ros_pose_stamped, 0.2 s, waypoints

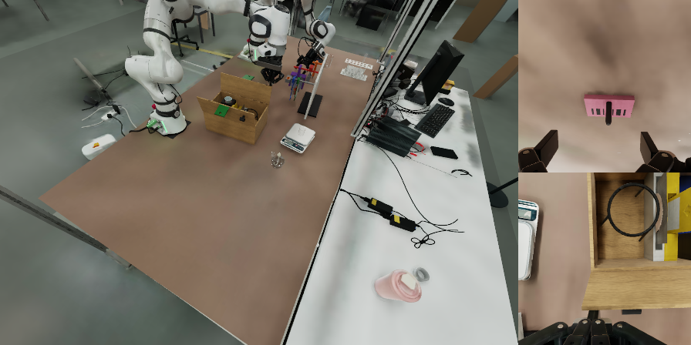R 445 -172 235, -2 -2 -100, -99 -11 2, 0. L 431 409 64, -34 -57 -75, 87 -49 -2, 87. Camera 847 -1159 868, -23 55 -81, 88 47 7
right_pose: {position: {x: 0.4450, y: -0.1720, z: 0.2348}, orientation: {x: 0.746, y: -0.665, z: -0.001, w: 0.013}}
right_gripper: {position: 0.0003}
left_pose: {position: {x: 0.4312, y: 0.4091, z: 0.0636}, orientation: {x: 0.806, y: 0.474, z: -0.311, w: 0.171}}
left_gripper: {position: 0.0875}

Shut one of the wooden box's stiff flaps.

right_pose: {position: {x: 0.4451, y: -0.2156, z: 0.2313}, orientation: {x: 0.746, y: -0.665, z: -0.012, w: -0.010}}
left_pose: {position: {x: 0.4402, y: 0.4090, z: 0.0645}, orientation: {x: 0.807, y: 0.470, z: -0.310, w: 0.181}}
left_gripper: {position: 0.0872}
